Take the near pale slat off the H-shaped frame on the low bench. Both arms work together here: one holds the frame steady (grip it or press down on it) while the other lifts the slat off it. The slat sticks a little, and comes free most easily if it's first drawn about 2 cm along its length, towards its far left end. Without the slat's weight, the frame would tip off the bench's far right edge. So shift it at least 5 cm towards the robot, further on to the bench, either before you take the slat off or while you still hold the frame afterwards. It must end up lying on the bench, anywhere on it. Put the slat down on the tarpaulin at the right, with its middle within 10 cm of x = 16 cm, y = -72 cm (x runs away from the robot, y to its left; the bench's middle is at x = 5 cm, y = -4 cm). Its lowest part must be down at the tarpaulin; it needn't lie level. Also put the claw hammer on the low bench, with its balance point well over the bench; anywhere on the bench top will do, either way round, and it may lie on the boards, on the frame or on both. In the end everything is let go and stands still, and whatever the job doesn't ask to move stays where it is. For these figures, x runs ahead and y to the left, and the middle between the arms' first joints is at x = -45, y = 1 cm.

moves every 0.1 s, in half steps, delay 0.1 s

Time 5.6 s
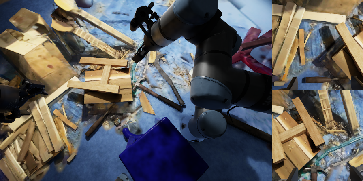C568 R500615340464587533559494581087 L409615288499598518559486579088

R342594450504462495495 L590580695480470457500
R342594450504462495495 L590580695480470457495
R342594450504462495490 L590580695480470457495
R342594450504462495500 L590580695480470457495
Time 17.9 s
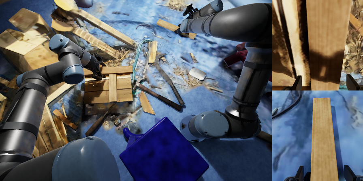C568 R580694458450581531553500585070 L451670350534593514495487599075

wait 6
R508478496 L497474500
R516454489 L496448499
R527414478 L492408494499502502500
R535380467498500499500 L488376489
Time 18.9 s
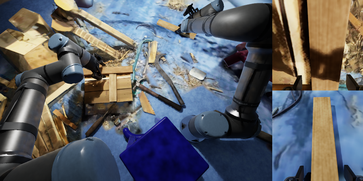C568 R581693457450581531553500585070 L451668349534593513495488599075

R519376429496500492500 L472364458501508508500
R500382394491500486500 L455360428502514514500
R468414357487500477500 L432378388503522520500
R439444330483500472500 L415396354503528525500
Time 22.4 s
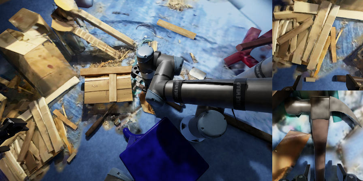C568 R522686325518598489553500585049 L396616254483598513558499581075

R493532492500500500495
R493540492
R496544495
R498546496
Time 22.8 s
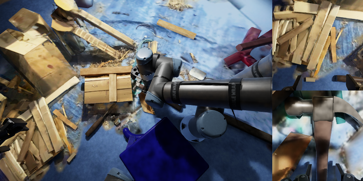C568 R521689324518598489553500585044 L396616254483598513558499581075

R500534497500500500460
R498522499500500500460
R500510500500500500460
R500500500
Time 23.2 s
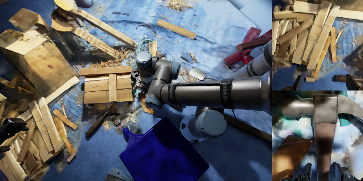C568 R521694324518598489553500585039 L396616254483598513558499581075

R500496500500500500466
R502486501500500500469
R513472500500500500469
R523458500502500501469
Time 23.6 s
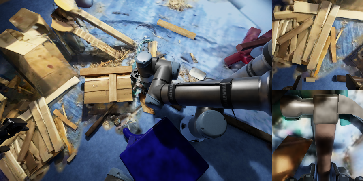C568 R521694324518598489553500585031 L396616254483598513558499581075

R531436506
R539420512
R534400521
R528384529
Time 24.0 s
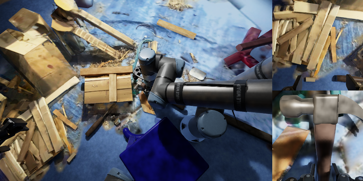C568 R525687324518598489553500585031 L396616254483598513558499581075

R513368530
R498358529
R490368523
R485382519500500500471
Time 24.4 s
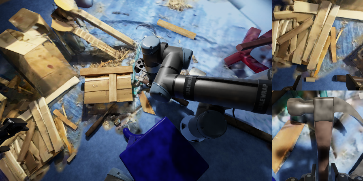C568 R527673327518598489553500585026 L396616254483598513558499581075

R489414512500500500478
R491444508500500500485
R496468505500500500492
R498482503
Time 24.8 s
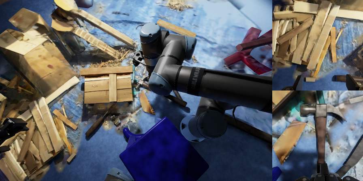C568 R525662329518598489553500585001 L396616254483598513558499581075

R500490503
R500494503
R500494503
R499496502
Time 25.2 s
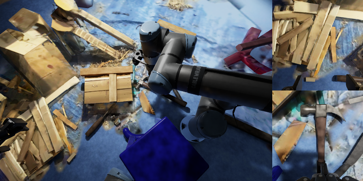C568 R525660329518598489553500585000 L396616254483598513558499581075

R499496502
R499496502
R499496502
R499496502
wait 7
R504520498500500500540
R505540496500500500540
R506564495500500500540
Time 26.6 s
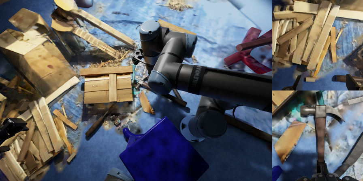C568 R525660329518598489553500585000 L396616254483598513558499581075

R510582493500500500540
R510592493500500500540
R512596491500498500535
R512594491500498500521
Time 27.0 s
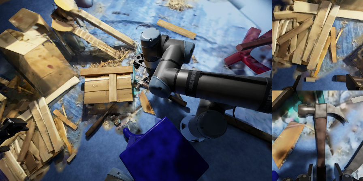C568 R526669329517598489553500585040 L396616254483598513558499581075

R510592490500498500521
R509568492500498500515
R505546494498500499505
R504528495
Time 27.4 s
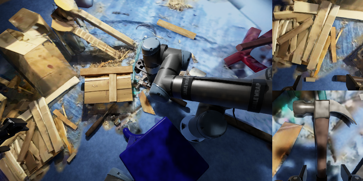C568 R527679328517598489553500585061 L396616254483598513558499581075

R502514497
R502508497
R501506498
R501504498
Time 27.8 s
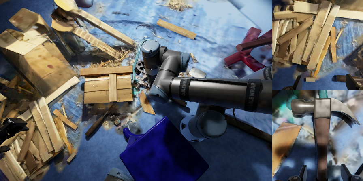C568 R527681328518598489553500585061 L396616254483598513558499581075

R501504498
R501504498
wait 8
R500512500
R500526500
R500540500
R500548500
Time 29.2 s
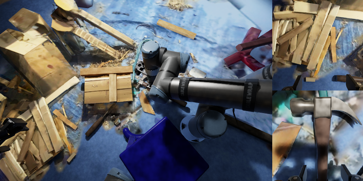C568 R527683327518598489553500585061 L396616254483598513558499581075

R500550500
R500548500
R500544500
R500540500
